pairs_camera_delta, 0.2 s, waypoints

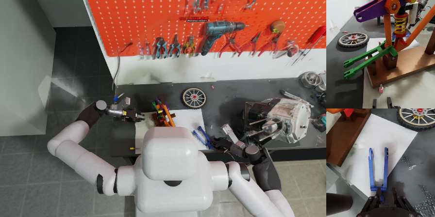R 293 187 1147, -49 -10 86, 77 -51 38, 23. L -127 53 1238, 87 20 46, 4 88 -47, 23. Camera 1152, 1 -47 -88

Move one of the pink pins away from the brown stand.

R: position x=+0 y=+0 z=+0 rotation rx=-0.1 ry=+0.1 rz=-0.2 grip=+1 | L: position x=+23 y=+5 z=+11 rotation rx=+0.5 ry=-0.4 rz=+0.4 grip=+1
